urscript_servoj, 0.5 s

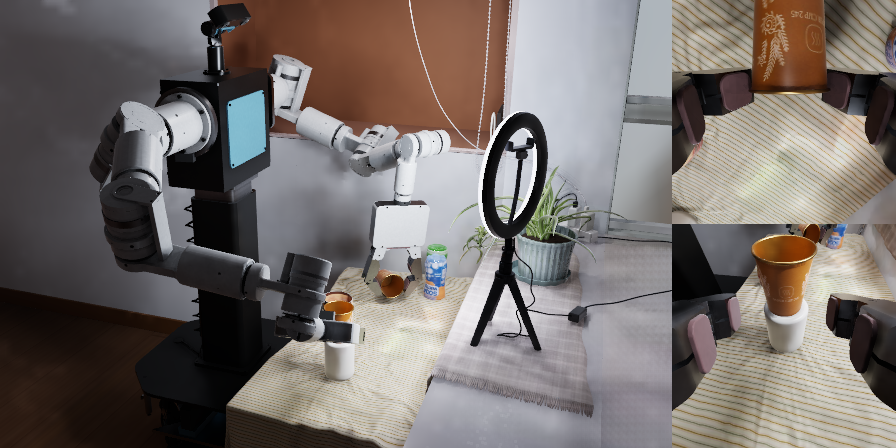R joints -35 36 33 -62 -50 -93 81, 444 -323 146, -15 85 -51, 99 15 -4, 101. L joints 19 96 129 51 -40 -119 19, 457 127 51, -11 4 -99, 85 53 -7, 52. Camera 935 -1682 943, -32 88 -34, 94 34 0
servoj([-0.6128, 0.6213, 0.5743, -1.0779, -0.8721, -1.6306, 1.4165]) # right
rq_move(0) # right
servoj([0.3310, 1.6739, 2.2439, 0.8982, -0.6900, -2.0854, 0.3296]) # left
rq_move(126) # left

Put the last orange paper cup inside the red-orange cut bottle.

servoj([0.3057, 1.6500, 2.3167, 0.9123, -0.7803, -2.0674, 0.6943]) # left
rq_move(177) # left
